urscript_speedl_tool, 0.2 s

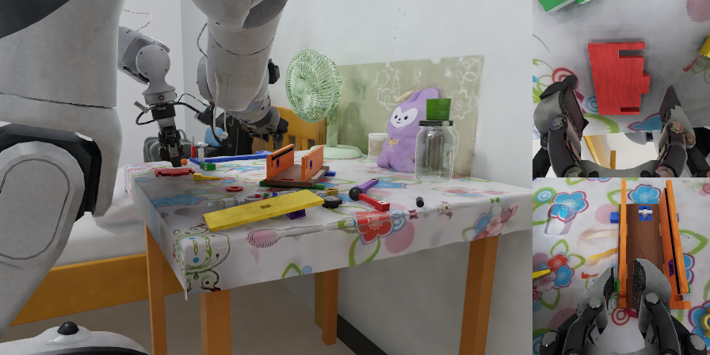R 14 99 901, 27 49 83, 95 -1 -30, 18. L -232 176 1051, 17 98 5, 33 0 -95, 80. Camera 207, 0 20 98, 100 0 0

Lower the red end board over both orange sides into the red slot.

speedl(in_tool([0.000, 0.000, 0.000, 0.00, 0.00, 0.00]), a=5) # right
rq_move(215) # right
speedl(in_tool([-0.001, -0.005, 0.075, 0.00, 0.00, 0.00]), a=5) # left
rq_move(83) # left
